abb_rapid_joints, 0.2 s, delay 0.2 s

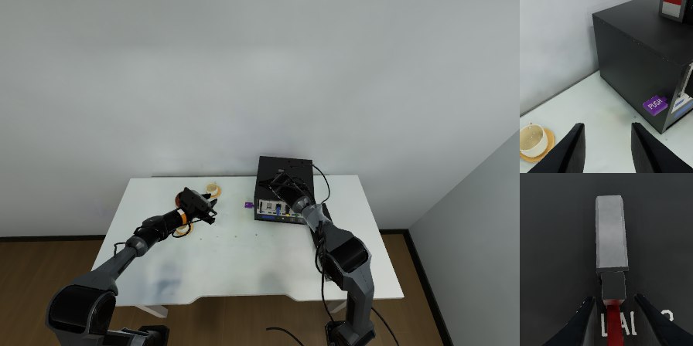R joints 38 111 -101 -29 54 43, 487 -137 220, 59 -8 -80, -13 -99 1, 25. L joints 0 90 -53 78 -28 -65, 419 127 234, 71 -58 -39, -65 -76 -5, 29. Camera -51 -34 945, 64 -2 -77, -3 -100 1
T_ROB_R: MoveAbsJ [37.9,111.0,-100.7,-28.5,54.2,43.3], vmax, fine, tool0;
T_ROB_R: g_MoveTo 25.1;
T_ROB_L: MoveAbsJ [-0.2,89.9,-53.0,78.3,-27.6,-64.6], vmax, fine, tool0;
T_ROB_L: g_MoveTo 28.9;

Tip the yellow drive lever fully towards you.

T_ROB_R: MoveAbsJ [38.7,109.1,-100.1,-28.2,55.6,43.1], vmax, fine, tool0;
T_ROB_R: g_MoveTo 26.2;
T_ROB_L: g_MoveTo 30.2;
